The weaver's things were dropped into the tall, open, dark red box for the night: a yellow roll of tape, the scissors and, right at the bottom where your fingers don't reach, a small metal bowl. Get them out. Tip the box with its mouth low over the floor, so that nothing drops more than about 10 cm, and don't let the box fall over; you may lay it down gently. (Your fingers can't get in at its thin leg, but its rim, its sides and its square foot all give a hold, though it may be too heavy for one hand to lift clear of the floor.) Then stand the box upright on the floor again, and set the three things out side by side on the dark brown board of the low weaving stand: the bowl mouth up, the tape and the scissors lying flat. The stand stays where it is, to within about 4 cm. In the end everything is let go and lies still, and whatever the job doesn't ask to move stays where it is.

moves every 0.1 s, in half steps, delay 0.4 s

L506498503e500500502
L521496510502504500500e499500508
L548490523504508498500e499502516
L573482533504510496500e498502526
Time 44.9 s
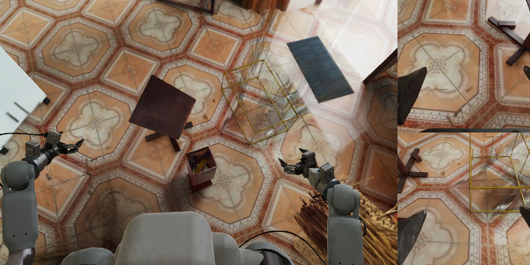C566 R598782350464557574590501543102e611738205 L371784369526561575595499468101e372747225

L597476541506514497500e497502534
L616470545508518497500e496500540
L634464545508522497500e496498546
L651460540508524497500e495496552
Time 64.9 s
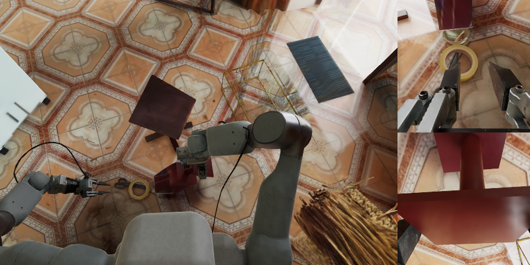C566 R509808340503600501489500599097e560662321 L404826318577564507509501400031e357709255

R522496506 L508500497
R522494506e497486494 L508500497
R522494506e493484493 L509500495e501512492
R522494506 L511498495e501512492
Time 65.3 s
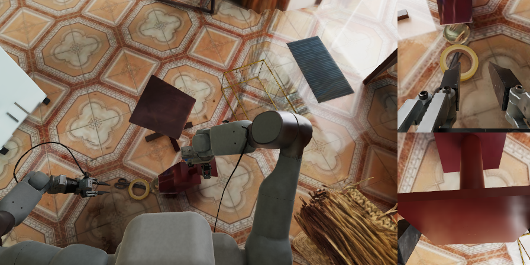C566 R513808340503600501489500599097e559658320 L404826318577564507509501400031e356709254

R516496505 L510498497
R508496503 L510500497
R506496503 L511500495
R506496503 L511500495
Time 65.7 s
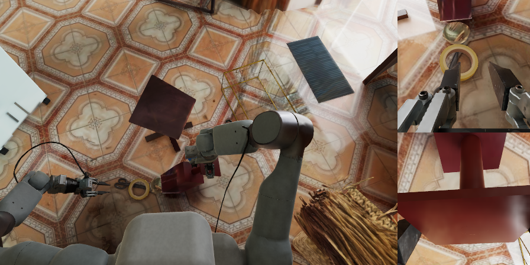C566 R516808341503600500489500599097e559657319 L404826318577564507509501400031e356710254

R506496503 L511500495
R506496505 L511500495
R504496504 L511500495
R502498502 L510498497
R502498502 L506498499
R502498504
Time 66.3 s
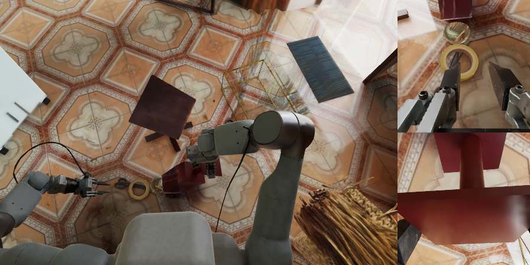C566 R517808341503600500489500599097e559656319 L404826318577564507509501400031e356710253

R502498502
R502498502
R502498504
R502498502
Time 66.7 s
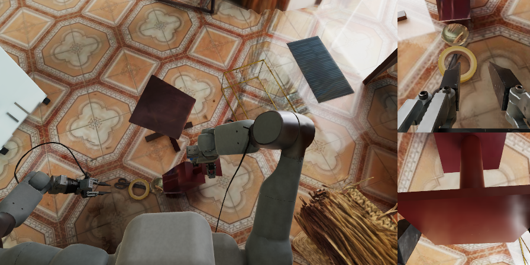C566 R518808341503600500489500599097e561657319 L405826318577563507508500400031e357711254

R502498502
R502498504
R522510506499502506490 L526510502
R541522508499502512490 L552520505
R558532505499502516490 L570524502
R562536504499502516490 L568526500498502500500
R562540504497502516490 L566526500
R562540506497502516490 L568524502500500502500
R562542506496502518490e576544483 L566524500
R562542504498502518490e576550481 L568522498
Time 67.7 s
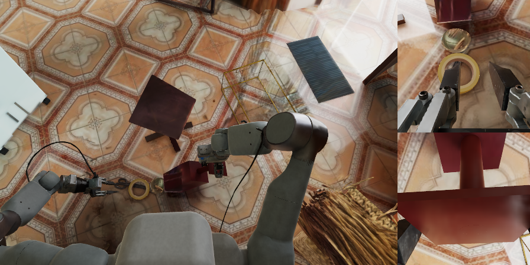C566 R526813342492600500489499599097e571660317 L416830320577564507509500400031e358713256

R558544505498502518490 L568524500
R554544507498502518490 L566524500
R556548507496502518490 L566524500498500502500
R556550507496502518490 L564526500
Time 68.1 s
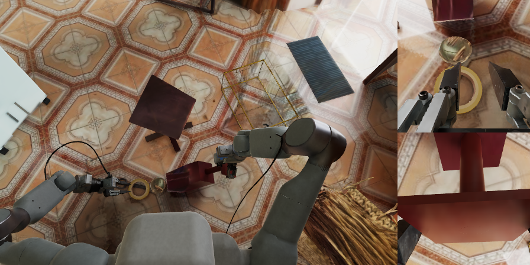C566 R538821343479598498489500599097e584667315 L429835321576565507509500400031e359717259

R553552509498502518490 L568524502
R549554509498502518490e540574482 L564526500
R545558508498500520490e534584483 L564524500
R539560508498502522490 L564524500500500502500
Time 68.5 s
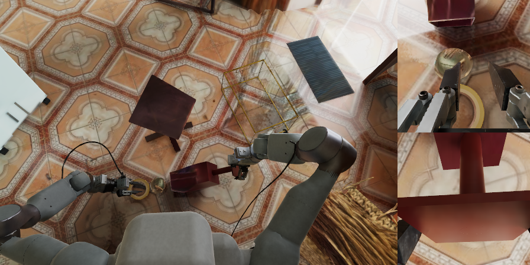C566 R547830344466594496490500599097e594678312 L442840322575565507510499400031e362721264

R535562507498502522490 L564526502
R533564509498502522490 L566524502
R521540508501500512490e510570481 L536516499
R517536510501500510490e510568477 L528516501
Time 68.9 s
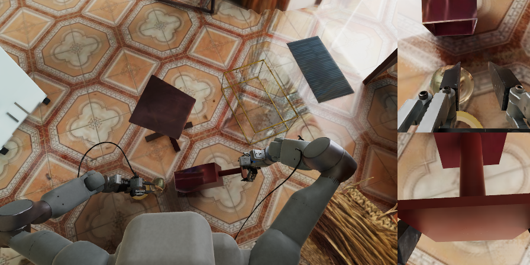C566 R555841344452588495490500599097e599693309 L455845324575566507510500401031e366727268

R507534509501502516490 L530520503500498504500
R511538507501502516490 L540518500
R507522509501500508490 L522508498
R505518509501500506490e498550480 L516508497500502500505
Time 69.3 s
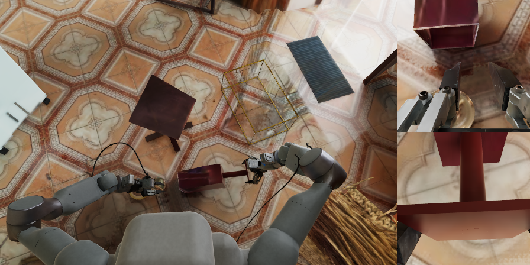C566 R560850344444582493489501599097e600708307 L465848324575566507510499400031e370731272

R501518508499500508490e498556476 L516510501500500502505
R503518506501502510490 L518510500
R503514506501500508490 L514508499
R501512506501500506490 L514508499
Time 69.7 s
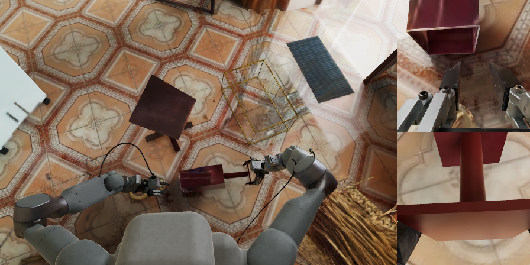C566 R561856345437577493489501599097e598722304 L471850325574566507510499400032e373734274

R501512508501500506490 L512508499
R499512506501502506490 L510510501
R499512506501504506490 L508508501
R499504508501502506490e490538477 L504506500
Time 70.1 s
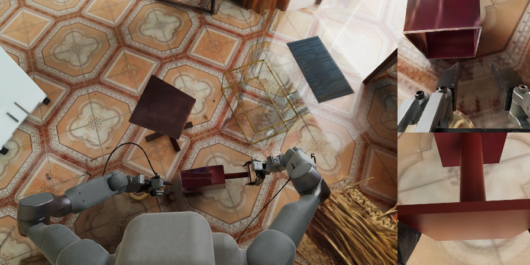C566 R562860345433574492489501599097e597732300 L475852325574567507510499400035e375735276

R497500508e493520487 L500504500
R495496508 L498504500
R495496506
R495496506
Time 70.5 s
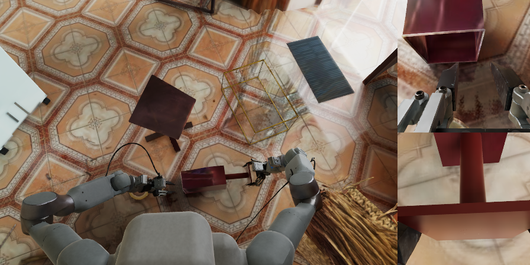C566 R563862344432573492489501599097e595739295 L477852325574567507510499400035e376736276

R495496506e499494506
R495496506e501492506
R494496503e501490508
R494496503e501490508
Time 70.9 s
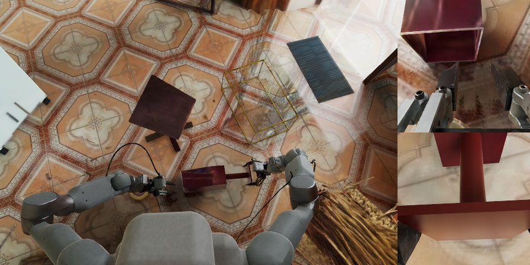C566 R563863345431572492489501599097e595742293 L477853325574567507510499401035e376736277

R498496504
R500496504
Re502494504
Re501492506
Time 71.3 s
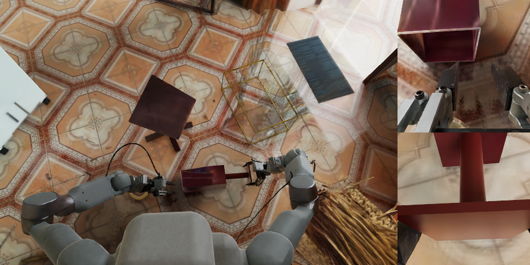C566 R562863345431572493490500599097e594742293 L477853325574567507510499401035e376736277

hold
hold
Re501492506
Re501492506
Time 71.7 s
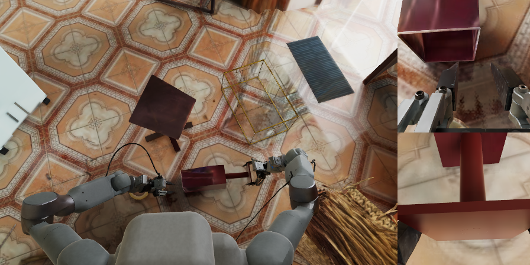C566 R563862345431572493490500599097e594743293 L477853325574567507510499401035e377737277

Re501492506
Re501492506
R498504502 L524518500
R498512500 L546536500502498500500
R498514500 L549534496
R500514500 L536536497
R502512500 L530534505
R502510500 L530530503
R500506500 L514518503
R500506502 L512516503
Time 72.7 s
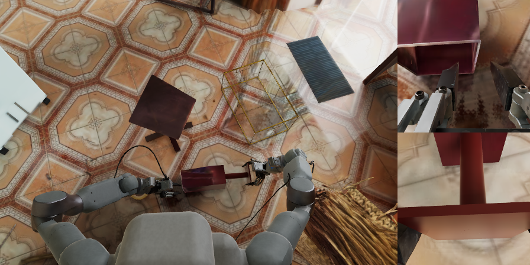C566 R562864345431572493489500599097e592746292 L485859325574567508511500401035e382742279

R500506502 L514516505
R500504502 L518514502
R500504502 L512512503
L510510503
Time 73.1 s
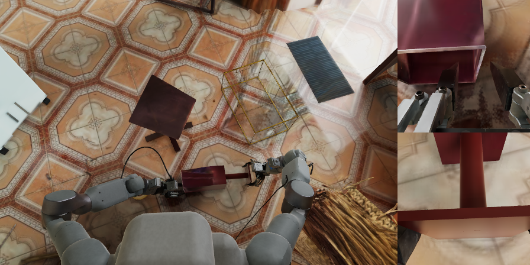C566 R562866345431572493490500599097e590749291 L490864326574567508511500401035e387746281

L512510503
R500504500 L512510501
R500506500 L510510501
R500504500 L506506503
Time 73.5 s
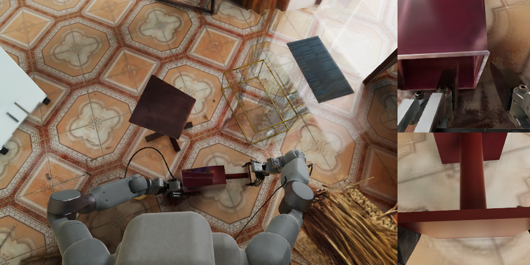C566 R562866345431572494490500600097e589751290 L493867326574567508511500401035e390748282

R500502500498500502514 L502502502500500498464
R500502500498498502506 L500498502500500498464
R500502500500498502505 L500500500500500500475
R503506494 L500498500500500500494
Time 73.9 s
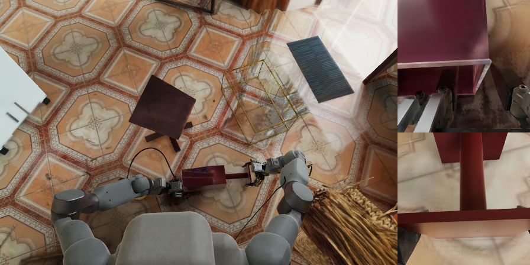C566 R562867345431572494491500600097e588751290 L495869326574567508511500401035e392750282

R505506492 L500498504
R507508491 L502498504
R507508491 L501498506
R505508490 L499498506
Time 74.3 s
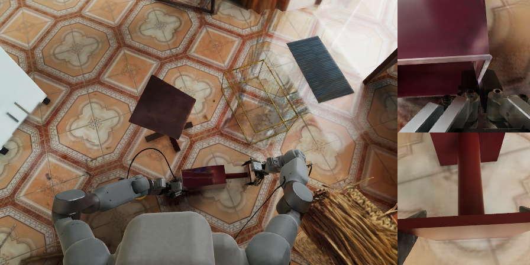C566 R561866347431572494491499600101e587752290 L495869326574567508510500401003e392750282

R505508490 L500498504
R505508490 L500498504
R505508492 L499498506
R505506492 L499498506
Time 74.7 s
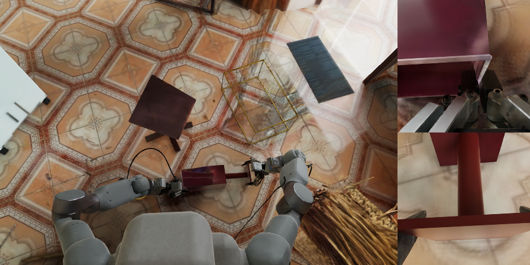C566 R562866347431572495491498600102e587752290 L495869326574567508510500401003e392750282

R503504494 L499498506
R502502496 L500498504
L500498504
L500498504
L502498504
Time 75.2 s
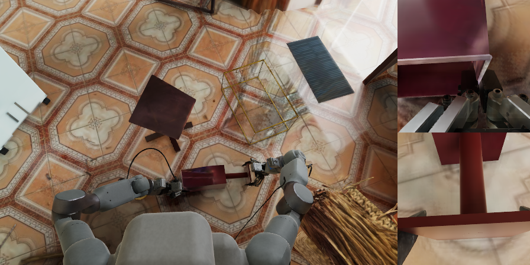C566 R562866346431572494491499600102e588752289 L495869325574567508510500401003e392750282

L502498504
L500498504
L500498504
R520480502500500500500 L500498504
R538460504 L502498504
R552448507 L502498504
R548448506 L500498504
R541440510502502504500 L502476504
R543430516504506504500 L506454505
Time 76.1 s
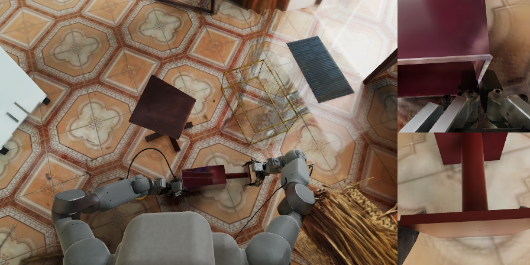C566 R564864346431572494491500600102e590751288 L495869326574567508511500401003e392750282

R544412522505514511500 L508430505500500504497
R540398526506520517500 L516414505502500504497
R542394528506522519500 L522396506502502504497
R540392526506522519500 L520390506499502508497
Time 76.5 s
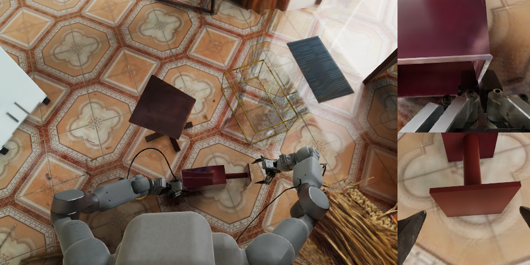C566 R575852347430571496493499600102e601745283 L494866325573568507511499401003e390748282

R540392528506524517500 L521386508501502508497
R542392526506522517500 L526386504501502506497
R540390526506522519500 L530390503
R542392526506522519500 L534392505
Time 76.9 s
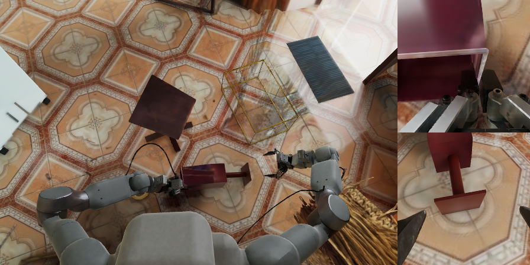C566 R584830353422561510510496599102e612738275 L493851325567574507511499401003e383739283

R544394524506522517500 L540396504503502488497
R542392526506524517500 L546398504504502482497
R540392526506524517500 L556406505504502478497
R540392524506522517500 L564408508504502476497
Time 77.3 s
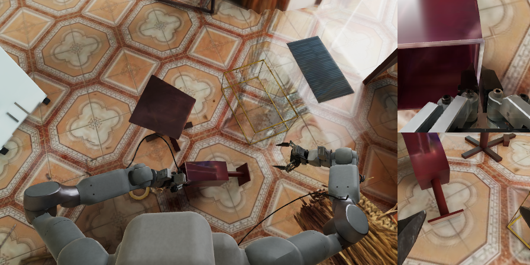C566 R592808358418550527528494596102e620731266 L497832326563577507511499401003e378731284

R532410521505518514500 L562426506504500480497
R529426517505514511500 L558440505504502482497
R525434516503514510500 L558448505504502482497
R517454512501510506500 L540464502501502488497
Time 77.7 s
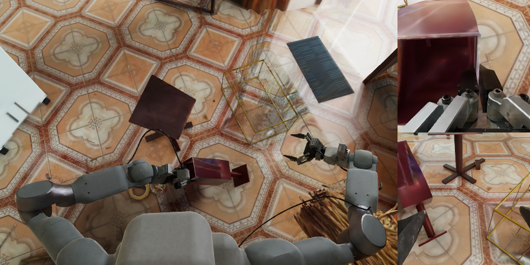C566 R600789363418539541543495590102e625724259 L504817327571570508511499401003e376729284

R515452509503508506500 L536470501501500490497
R519440514505512511500 L542468502501500488497
R529430517505516511500 L552464503501502486497e518506518
R517454510501510506500 L536472501501502490497e515500515
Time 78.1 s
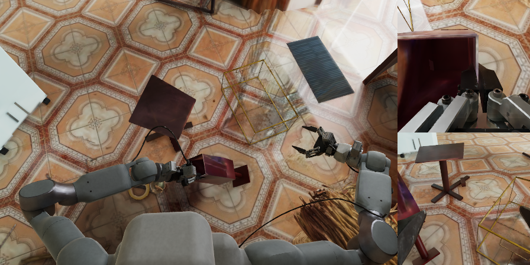C566 R606774367420532551553497585102e628717254 L514808328578563509511500401003e378730285

R504482502 L544472502503502492497
R498496502 L562464504501502488497
L576462505501502486497
L572466505501500488497
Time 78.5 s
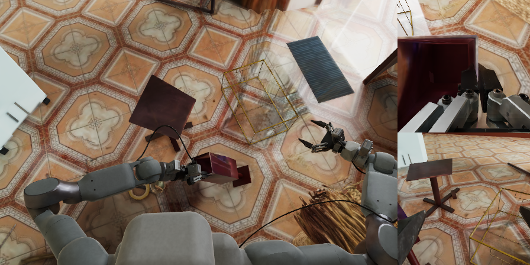C566 R611763370423525559561499579102e630713251 L521803329581558509511500401003e381732287

L574470505501500490497
L574474505501502492497
L574480505500502500497
L574486505499500506497
